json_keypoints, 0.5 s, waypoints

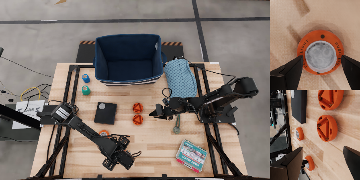R -34 -94 95, -8 84 -53, 4 -53 -85, 53. L -240 110 35, -6 -9 -99, -84 55 0, 48. Camera -301 9 1037, 42 0 -91, -1 -100 -1
{"right": {"points": [-24.5, -195.6, 158.3, -35.1, -75.0, 125.7, -32.4, -113.5, 63.8]}, "left": {"points": [-233.2, 120.8, 154.5, -268.6, 128.4, 35.1, -211.4, 90.8, 35.4]}}

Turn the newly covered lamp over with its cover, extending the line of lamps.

{"right": {"points": [-24.5, -195.6, 158.3, -35.1, -74.7, 126.1, -32.4, -113.8, 63.3]}, "left": {"points": [-229.3, 126.0, 147.3, -281.6, 136.6, 28.8, -198.1, 82.1, 29.0]}}
